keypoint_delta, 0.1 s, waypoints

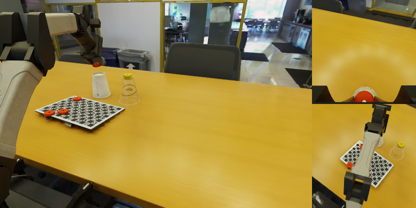R -275 216 854, 4 60 80, 100 -1 -4, 35. Camera 377, 0 45 89, 100 0 0

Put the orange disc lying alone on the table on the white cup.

R501530506507499501497501499
